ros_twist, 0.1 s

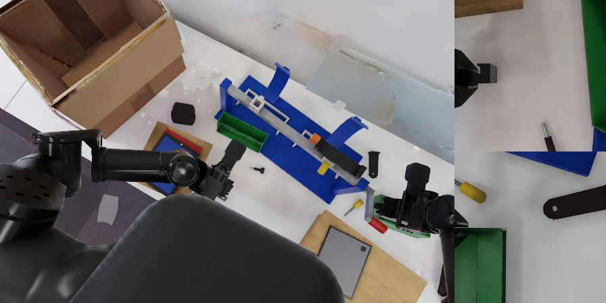R 380 -393 52, 1 0 -100, 15 -99 0, 3. L 229 82 19, 14 -1 -99, -7 -100 0, 10. Camera 159 20 966, 17 9 -98, 47 -88 0

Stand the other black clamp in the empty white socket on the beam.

right_twist: {linear: {x: 0.000, y: 0.000, z: 0.000}, angular: {x: 0.00, y: 0.00, z: 0.00}}
right_gripper: {position: 0.000}
left_twist: {linear: {x: 0.000, y: -0.009, z: 0.021}, angular: {x: -0.02, y: -0.02, z: -0.01}}
left_gripper: {position: 0.000}
